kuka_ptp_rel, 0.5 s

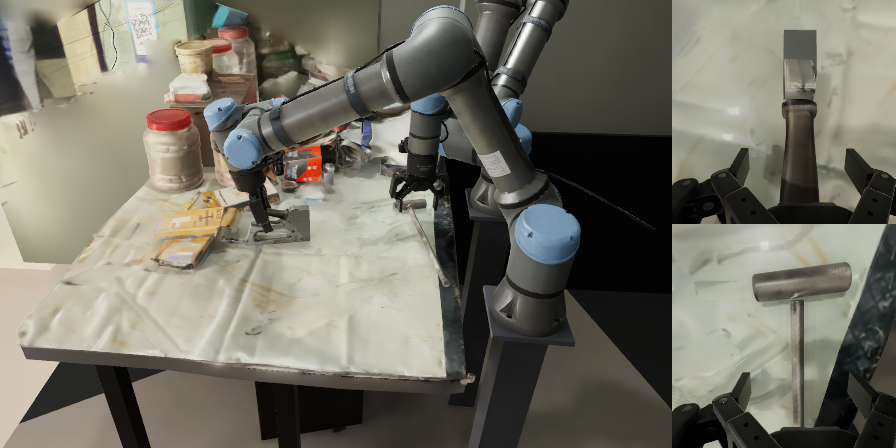R joints -29 -66 -152 -52 90 137, 231 -87 51, 0 1 -100, -97 -23 -1, 88. L joints -94 -124 -83 -79 85 162, 599 28 59, -28 -7 -96, -24 97 0, 88. Camera 305 1125 771, 10 -84 -54, -99 -12 0

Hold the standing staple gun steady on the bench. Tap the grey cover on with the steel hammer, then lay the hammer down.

R: PTP_REL {A1 0.33, A2 -4.56, A3 -2.24, A4 6.87, A5 -0.10, A6 -0.36}
